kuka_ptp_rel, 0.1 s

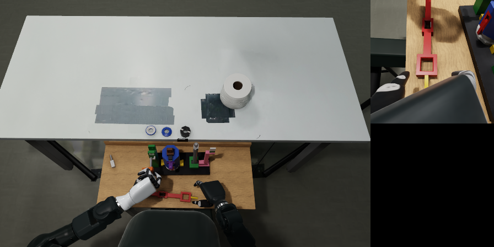R joints -7 -20 31 -25 -59 21 37, 323 -65 -12, 5 71 -71, 100 -5 2, 60, tips -15 72 196, -8 144 189, -19 101 133, -40 110 125, -61 122 120. L joints -19 47 -44 -34 120 -4 -3, 367 111 113, 73 -10 -68, 6 -98 20, 17, tips 60 102 162, 52 153 157, 50 112 118, 72 114 107, 94 120 97. Camera 77 -37 1145, 44 2 -90, 5 -100 0

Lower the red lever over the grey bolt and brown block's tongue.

R: PTP_REL {A1 0.35, A2 0.69, A3 0.16, A4 0.60, A5 -1.28, A6 0.27, A7 -0.32}
R: GRIP(65.6)
L: GRIP(0.0)
